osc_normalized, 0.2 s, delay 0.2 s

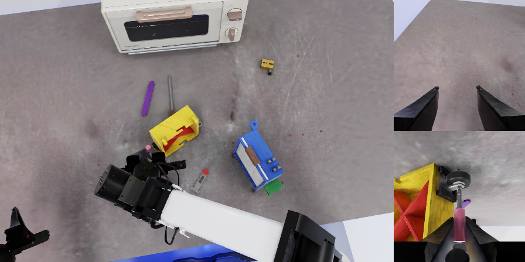R 369 100 76, 75 -1 -66, 1 100 -1, 12. L 237 363 192, 85 22 -48, 25 -97 0, 40. Camera 153 10 764, 34 -4 -94, -14 -99 0

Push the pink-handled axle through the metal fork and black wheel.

[-0.001, 0.000, -0.010, 0.000, 0.000, 0.000, 1.00, 0.000, 0.000, 0.000, 0.000, 0.000, 0.000, 0.09]
